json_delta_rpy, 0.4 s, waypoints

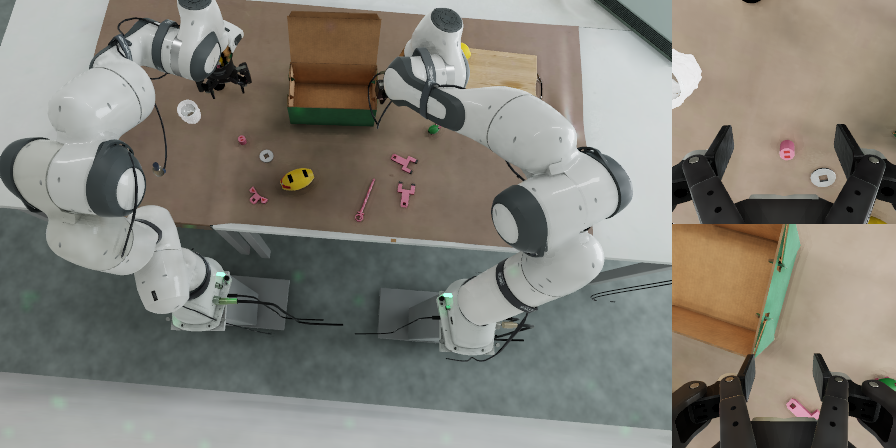R 523 -119 134, 6 21 -98, 32 -93 -18, 55. L 508 346 120, -2 3 -100, 31 -95 -4, 81. Camera -141 -8 1182, 26 1 -97, 8 -100 1

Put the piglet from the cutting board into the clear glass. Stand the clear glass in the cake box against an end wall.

{"right": {"position": {"x": -0.5, "y": -73.2, "z": 1.6}, "rotation": {"roll": 13.7, "pitch": -12.1, "yaw": 22.4}}, "left": {"position": {"x": -25.2, "y": 142.3, "z": -34.5}, "rotation": {"roll": -2.2, "pitch": -1.4, "yaw": 16.3}}}
